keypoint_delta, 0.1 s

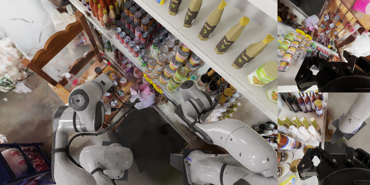R 381 1034 143, 42 81 -40, -69 0 -72, 78. L -175 810 298, 4 88 48, -99 -2 11, 89. Camera 1335, 0 95 30, 100 0 0

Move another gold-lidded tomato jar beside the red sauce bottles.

R475499538481513516493512517 L500500500
